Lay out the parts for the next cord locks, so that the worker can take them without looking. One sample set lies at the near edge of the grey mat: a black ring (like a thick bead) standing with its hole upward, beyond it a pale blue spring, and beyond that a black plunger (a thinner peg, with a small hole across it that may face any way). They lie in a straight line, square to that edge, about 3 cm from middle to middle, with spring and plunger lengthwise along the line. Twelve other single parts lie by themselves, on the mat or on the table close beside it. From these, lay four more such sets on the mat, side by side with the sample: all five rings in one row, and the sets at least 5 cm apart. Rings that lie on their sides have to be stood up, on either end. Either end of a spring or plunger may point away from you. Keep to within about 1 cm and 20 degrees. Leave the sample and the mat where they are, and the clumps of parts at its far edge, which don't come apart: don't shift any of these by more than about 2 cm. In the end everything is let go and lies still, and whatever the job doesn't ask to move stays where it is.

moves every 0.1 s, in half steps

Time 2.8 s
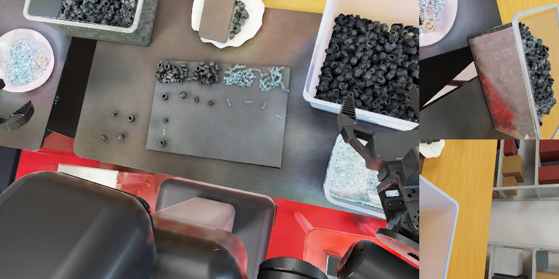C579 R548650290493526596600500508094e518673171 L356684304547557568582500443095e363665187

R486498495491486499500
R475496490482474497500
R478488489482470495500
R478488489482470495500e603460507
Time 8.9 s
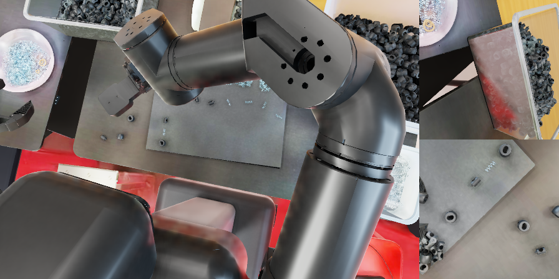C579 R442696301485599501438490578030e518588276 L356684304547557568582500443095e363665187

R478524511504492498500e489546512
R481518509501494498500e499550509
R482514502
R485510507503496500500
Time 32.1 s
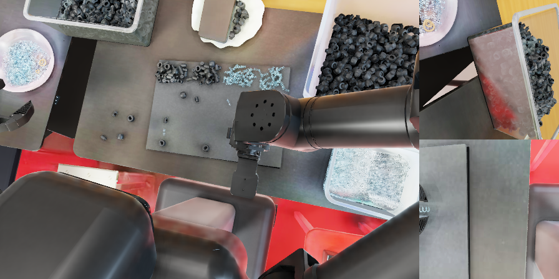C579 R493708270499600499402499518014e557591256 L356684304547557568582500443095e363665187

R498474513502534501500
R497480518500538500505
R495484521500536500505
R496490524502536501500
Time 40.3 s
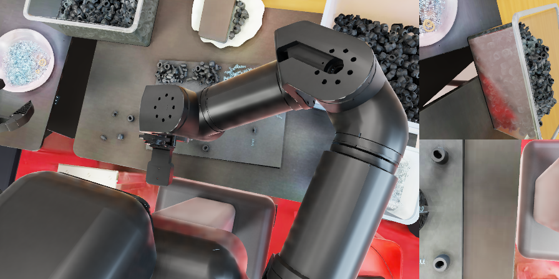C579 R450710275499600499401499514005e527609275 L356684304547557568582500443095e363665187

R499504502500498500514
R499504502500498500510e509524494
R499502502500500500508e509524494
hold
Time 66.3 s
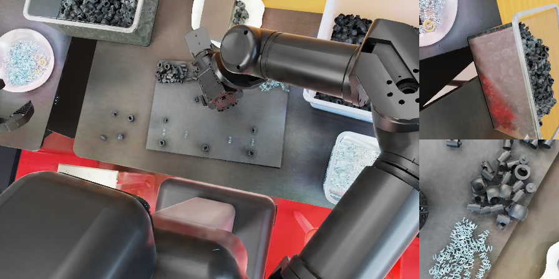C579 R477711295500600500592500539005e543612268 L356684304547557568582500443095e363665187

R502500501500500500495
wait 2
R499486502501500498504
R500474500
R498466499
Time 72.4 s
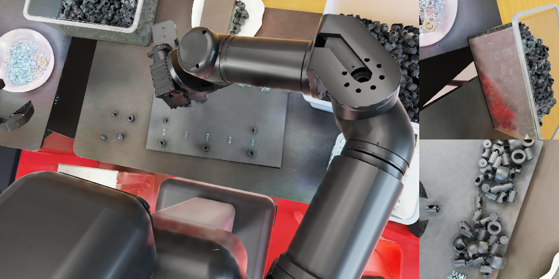C579 R457705296501600500598499521022e531616273 L356684304547557568582500443095e363665187

R497500505
R499500502
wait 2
R498514506502504501500
R499528512502508501500
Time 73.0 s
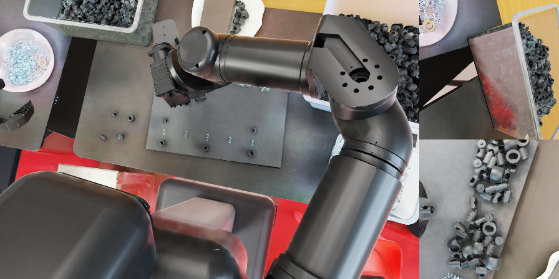C579 R457707298500600501598500520022e531617273 L356684304547557568582500443095e363665187

R501528506500506500500
R500522500
R500514500
R500510500e502518497
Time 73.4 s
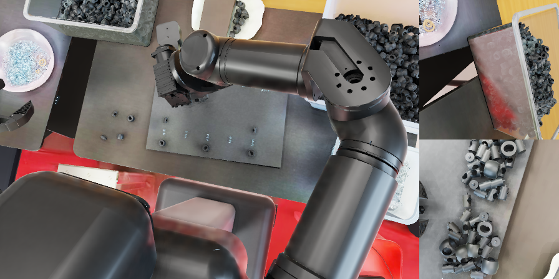C579 R457710298501600501598499518022e530619273 L356684304547557568582500443095e363665187

R501504498500500500494e503516495
R501502498499502502494
R502500501500500500489
R500500500500500500490
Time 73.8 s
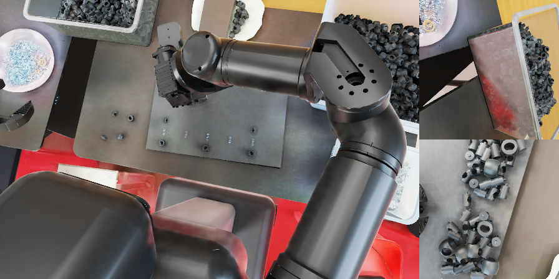C579 R457711298500600500598500518013e531621272 L356684304547557568582500443095e363665187

R500500500500500500491
R500500500500500500494
R500500500500500500495
R500500500500500500495
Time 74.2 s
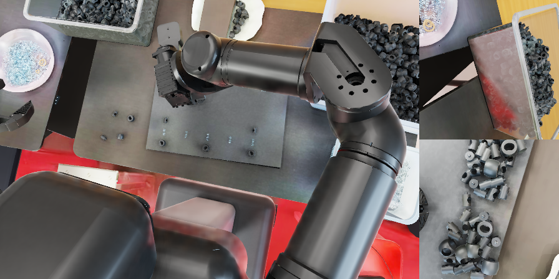C579 R457711298500600500598500518007e531621272 L356684304547557568582500443095e363665187

R500500500500500500495
R500486500500500500504
R500474500
R500464500
R502464501
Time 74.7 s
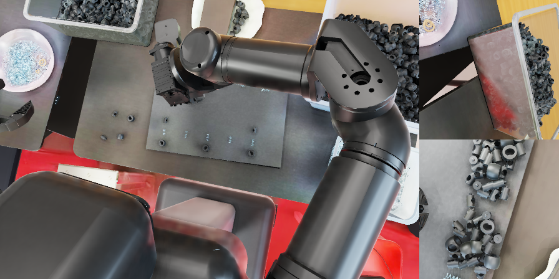C579 R457706298500600500598500518008e532619273 L356684304547557568582500443095e363665187

R499478502
R500492500
hold
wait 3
R519498484500508500500
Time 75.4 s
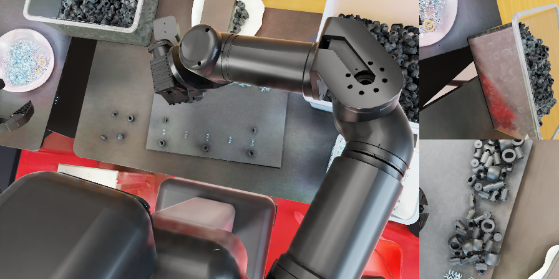C579 R457704298500600501599500517008e534618272 L356684304547557568582500443095e363665187

R537498468500514500500
R549500454500516500500
R553502449500518500500
R548504453497516500500
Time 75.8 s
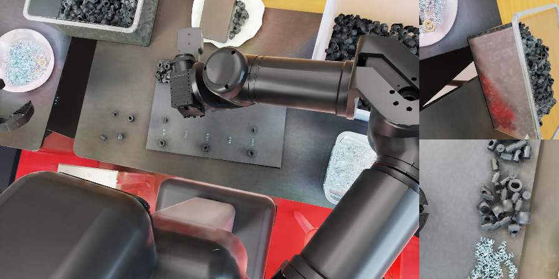C579 R466704291500600501600500505008e544618267 L356684304547557568582500443095e363665187

R545504453497514500500e548488470
R544504458500514500500e544484469
R541504463500514500500
R530504472500510500500
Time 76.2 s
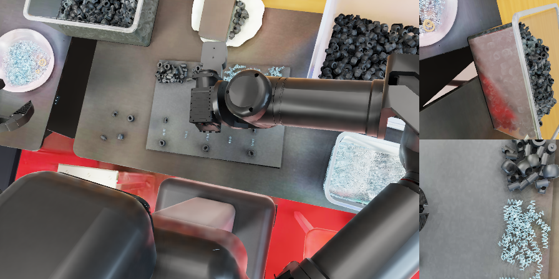C579 R475704283500600500600500494008e553616260 L356684304547557568582500443095e363665187

R519512479500508500500
R513518485500508500500
R510520485500506500500e505498496
R508516489500504500500e503492500
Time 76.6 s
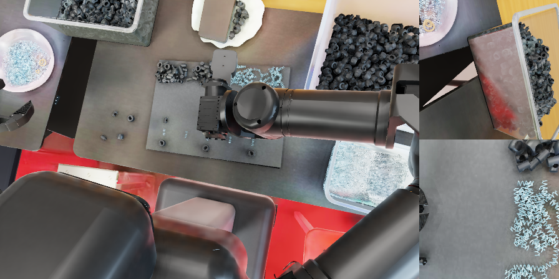C579 R479707280500600500599500488008e556617257 L356684304547557568582500443095e363665187

R507510493
R504506498
R501508498
R500512500
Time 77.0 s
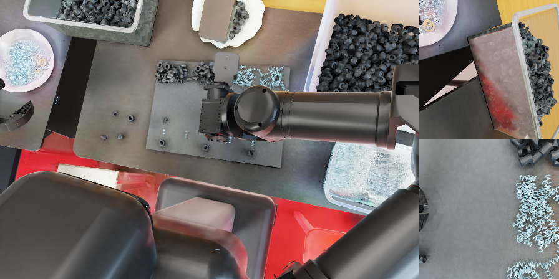C579 R479709279500600501599500487008e556617257 L356684304547557568582500443095e363665187

R500514500500502500500
R500510500
R498508499
R500506500500500500514
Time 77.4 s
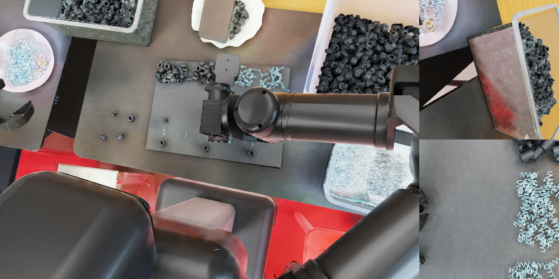C579 R479710279501600501599500486009e556618257 L356684304547557568582500443095e363665187

R500504500500500500510
R499504502500500500508e497492505
Re497492505
hold
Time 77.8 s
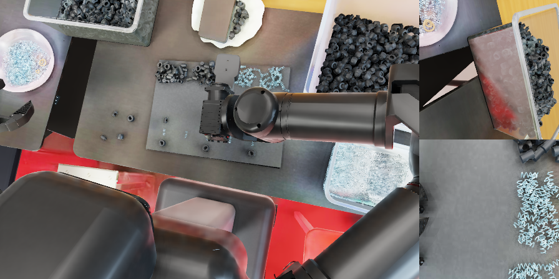C579 R479711279501600501599499487017e556617258 L356684304547557568582500443095e363665187

hold
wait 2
R500490500 L512504496495506504494
R500480500 L522506493490512508494
R500474500 L530506492489516509494
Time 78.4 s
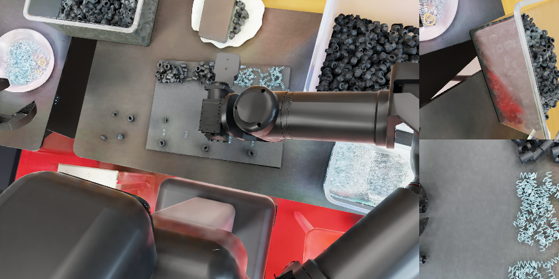C579 R479709279501600500599499486017e556616258 L358685303548560564580500440092e361663187

R500478500 L526506491493514507488e460472494
R500474500 L520506492494510505488e466472493
R501470498503500500500 L516508492493508507488
R502468501 L519506494494508505488
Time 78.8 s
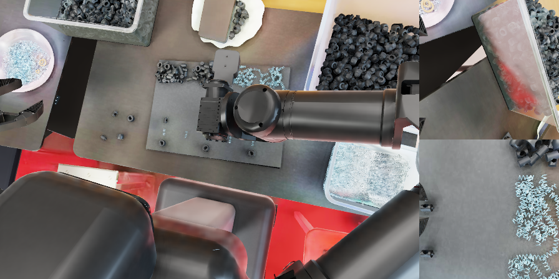C579 R480704279501600501599499486017e557613257 L362686302549566556575500434077e354658187

R501468498504498501500 L518504495494510505488
R502468501 L516504494494510505488
R500468500 L516504494494508505488
R502468501503500500500e504472498 L516506494494508505488
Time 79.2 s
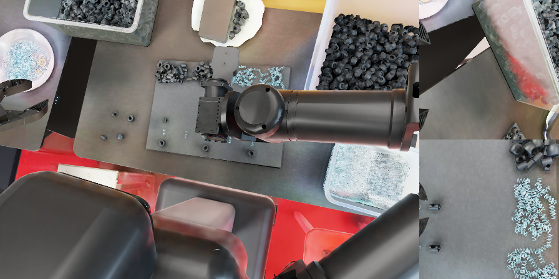C579 R480698279501600503599500487017e558611256 L365687301550570551571500430063e350656188

R500478500e503476500 L512504496497506505488
R504480498503500500540 L511504495497506505488
R506476495503500500540 L513504495495506504488
R508470499504500501540 L516504494494508505488
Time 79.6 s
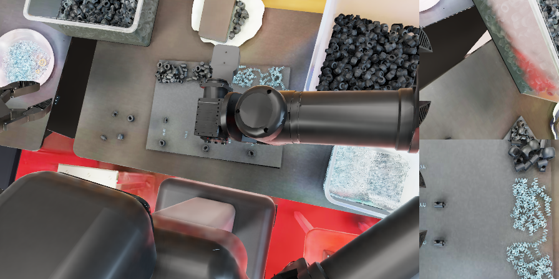C579 R481693279501600505599500486050e560607255 L368688300550573546568500427048e347655190

R507468500504500501540 L516504494495510507488e476482510
R508470499503500500539 L516504494495510507488
R507470497503498500528 L516506494494508505488
R507468497503498500515 L518504495494508505491
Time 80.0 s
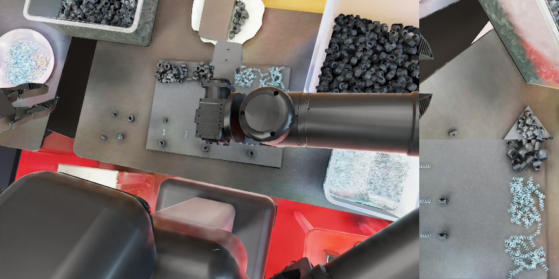C579 R482687278501600507599500486092e562604253 L371689299549577540564500423034e343652192

R504476498503500500505e505474493 L512504496497506505495
R510478497e508474489 L513504495497506505500
R516478494503500500500 L515504493497508505500
R518476495504500501500 L518504495497510508500
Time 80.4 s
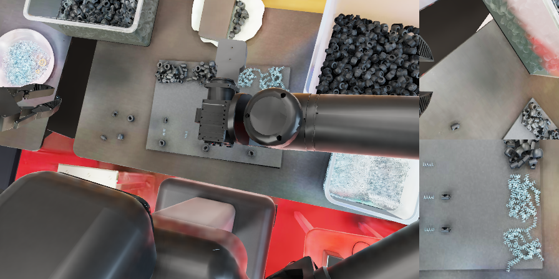C579 R484683278501600508599500486095e563600251 L373689298549579537560500420031e340650194

R518476495 L516506494495508507500
R518474495504498498500 L516504494495508507500
R518474495 L515504496495508507500
R516474494504500501500 L518504495495508507500
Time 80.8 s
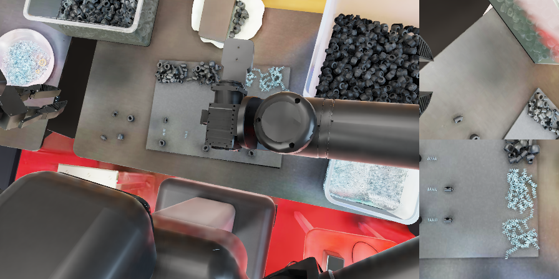C579 R488679277502599510599499487095e566598246 L376690297547583531556500417031e336648197

R512480496 L512504496497506505500
R516488494e509482480 L512502496498506506500
R522490493503498500500e514482473 L512504496498508506500
R529490494 L518504495497510505500
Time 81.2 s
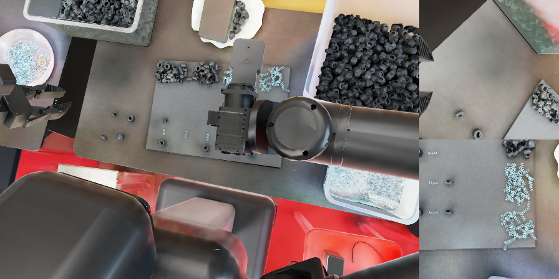C579 R492676276502599513599500486095e569596241 L378691297545585527552500414031e333646201

R527490492503500500500 L516504494495508507500
R529490494504500498500 L517504497497508508500
R527490492 L517504497497508508500
R527490492503500500500 L516504494497508508500
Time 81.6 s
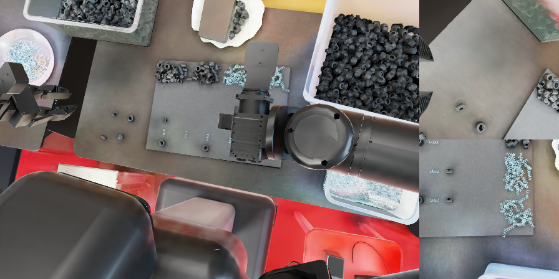C579 R498674275502599514599500487095e573596233 L382692295542588522547500412031e330644206

R521492495 L512500496499508504500
R521496495503500500500 L514502498499508504500
R525496493e511492466 L514504498497508508500
R529496491503500500500e512492459 L517504497497508508500
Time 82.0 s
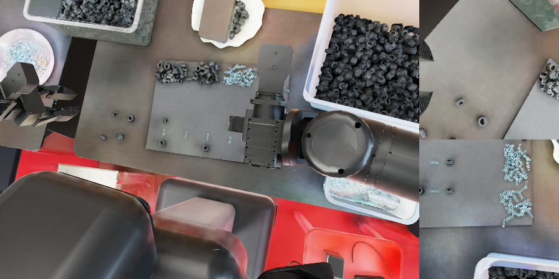C579 R503673274503599516599500486095e576596227 L384693295539590518542500409031e327642211

R529494494506500499500 L517502497498508506500
R529494494 L518504495497508508500
R527496492 L518504495497508508500
R529496494503500500500 L519502494497510505500
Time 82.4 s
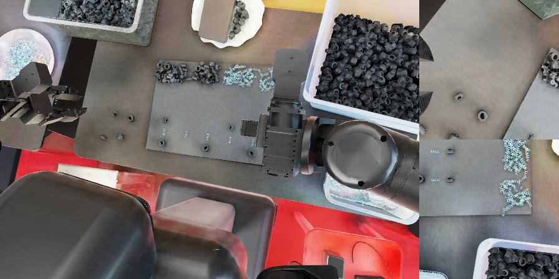C579 R508672272503598518599500487095e578597219 L387694294535593514537500407031e325639219

R520496497 L512502496498506503500
R517496497 L516504494497508508500
R518496495503500500500 L526506491498512510500
R522496496 L530506492496516512500
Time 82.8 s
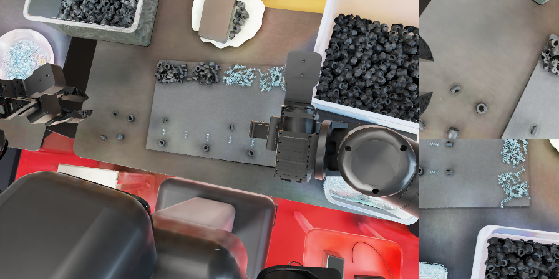C579 R512671272503598519599500486095e579599214 L390695293531594511532500405031e323637226

R521496495503500500500 L529506491496516512500
R514498498 L520502497499510509500
R507500500 L521502495499510509500
L523504494498512510500
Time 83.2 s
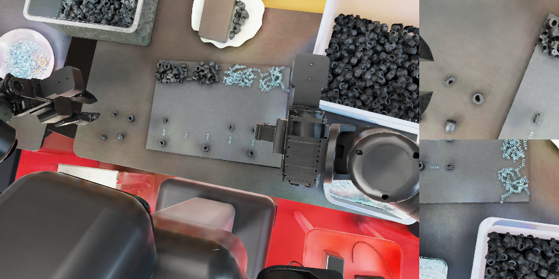C579 R514671271503598520599500487095e580600210 L395696291524597505523500403031e324634240

L528504495499516512500
L527504497499514512500
Re500488500 L520502497499510509500
Re500488500 L514500500500508510500e510446569
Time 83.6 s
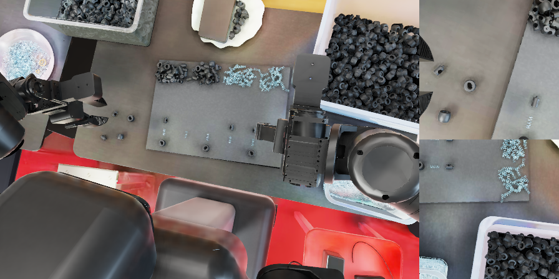C579 R515671271503598520599500486095e580599210 L400698288518598501514498401031e326630253

L515500503502506511500e518436581
L514496508504506512500e524438583
L512494511504508512500e527448573
L511494508502508511500e526458560
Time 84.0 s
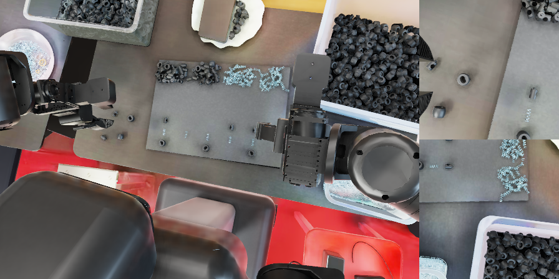C579 R515671271503598520599500486095e580599210 L403699288512599500509499400031e330621265

L510496510501506508500
L510500507501506506500
L509502501501504506500
L506502499499504504500
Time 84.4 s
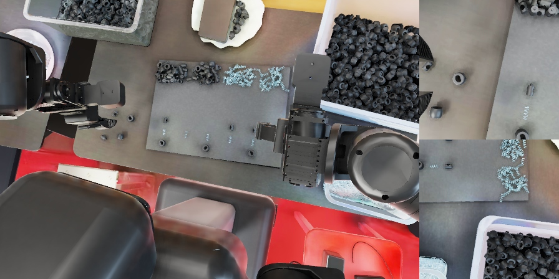C579 R515671271503598520599500486095e579599210 L405699288508600500506500400031e334618272

L505502503500504503500
L507504500500504503500
L507504497499504504500
L504504501501504506500
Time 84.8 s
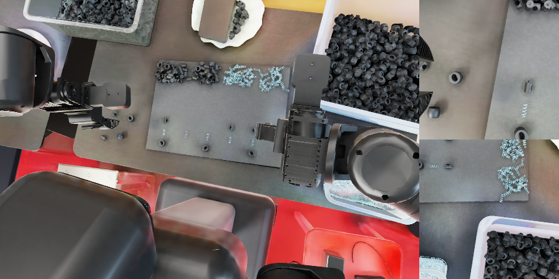C579 R515671271503598520599500486095e579599210 L406700288506600500503500400031e337617276

L504504501501504506500
L506506499499504504500
L507506500499504504500
L506506499499504504500e519482521
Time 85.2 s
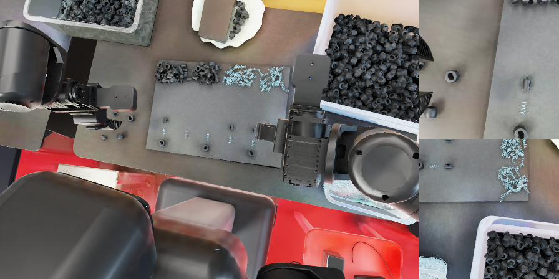C579 R515671271503598520599500486095e579598210 L407701287502600500499500400031e341615280

Re499488502 L506504499499504504500e518478520
Re499488502 L502502501
hold
hold
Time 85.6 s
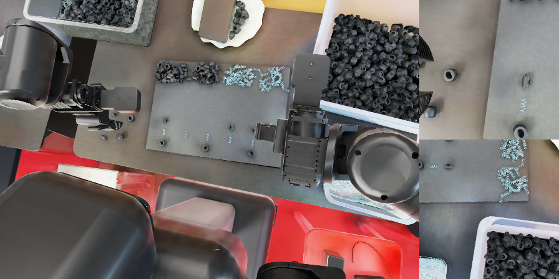C579 R514671271503598521599500486095e579597210 L408701287500600499498499400031e343613282

hold
hold
hold
hold
